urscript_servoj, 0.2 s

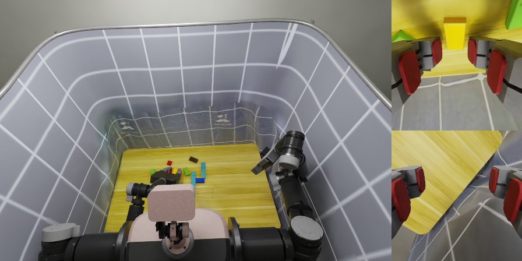R joints -27 78 -117 122 58 -148 -157, 421 -411 269, 30 -1 -95, 63 -75 21, 105. L joints 61 112 95 76 14 -65 4, 532 85 21, 66 -16 -74, 26 96 2, 46. Camera -125 -63 1226, 64 0 -77, -3 -100 -2
servoj([-0.4722, 1.3578, -2.0506, 2.1310, 1.0147, -2.5806, -2.7443]) # right
rq_move(3) # right
servoj([1.0615, 1.9475, 1.6652, 1.3208, 0.2462, -1.1291, 0.0644]) # left
rq_move(144) # left

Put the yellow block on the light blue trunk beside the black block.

rq_move(0) # right
servoj([1.0668, 1.9412, 1.6652, 1.3203, 0.2381, -1.1244, 0.0666]) # left
rq_move(145) # left
